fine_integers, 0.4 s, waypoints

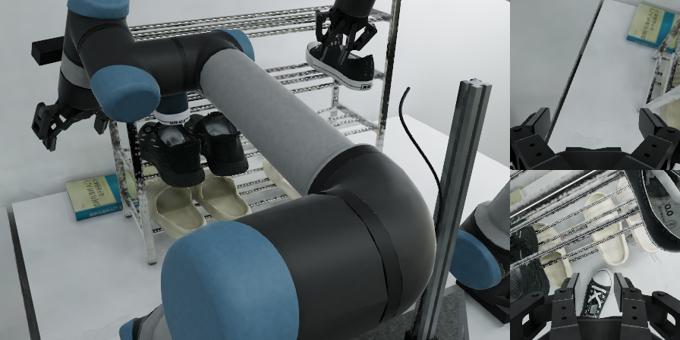R 377 -64 459, 31 13 -94, -34 -91 -24, 34. L 311 493 401, 46 18 -87, 36 -93 0, 85. Camera -544 555 787, 79 -37 -49, -42 -91 0
37667,-6367,45889,-28660,5642,-4157,3373,31143,49292,40132,-28957,-5360,-7703,8481

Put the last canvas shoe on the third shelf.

35581,2392,35181,-29346,8301,-2463,3387,31130,49292,40133,-28951,-5373,-7715,8500
